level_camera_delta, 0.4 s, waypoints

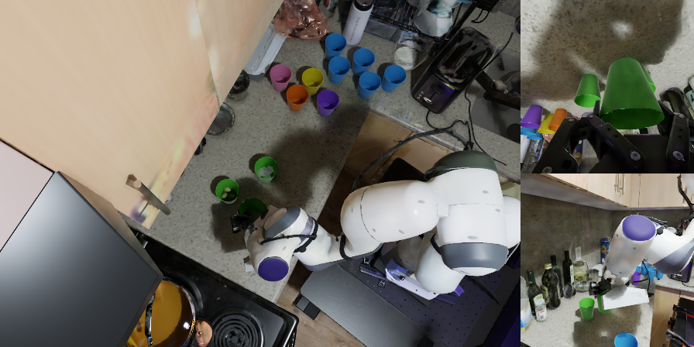R -22 1243 252, -15 82 55, -97 -3 -22, 78. Camera 1424, 0 96 28, 100 0 0

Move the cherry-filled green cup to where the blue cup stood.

R444519475501501497461
